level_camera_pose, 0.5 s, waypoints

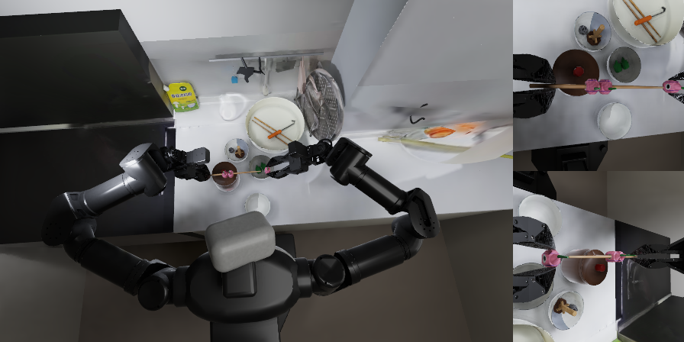R 41 996 308, -76 64 -6, -7 0 100, 25. L -201 995 288, 41 91 3, 7 0 -100, 6. Camera 1219, -1 96 29, 100 1 0
R510749327424564494493500600025 L450749322541591503507500400006

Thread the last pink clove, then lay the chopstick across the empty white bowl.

R507748326424564494493500600000 L450749322541591503507500400000
